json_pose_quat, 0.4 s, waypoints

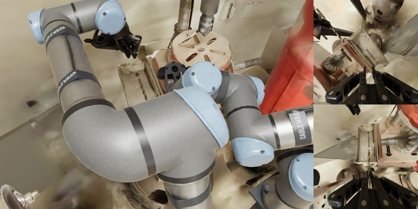R 389 -27 177, 41 4 -91, -24 -96 -15, 9. L 630 -42 220, -8 -29 -95, 78 58 -24, 22. Camera -23 254 907, 50 -31 -81, -52 -85 0
{"right": {"position": [0.389, -0.027, 0.177], "rotation": [0.049, -0.968, 0.135, -0.208], "gripper": 0.009}, "left": {"position": [0.630, -0.042, 0.220], "rotation": [0.029, 0.431, 0.889, -0.148], "gripper": 0.022}}

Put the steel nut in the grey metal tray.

{"right": {"position": [0.519, -0.024, 0.103], "rotation": [-0.018, -0.971, 0.126, -0.202], "gripper": 0.000}, "left": {"position": [0.603, -0.085, 0.330], "rotation": [0.139, 0.647, 0.717, -0.217], "gripper": 0.031}}
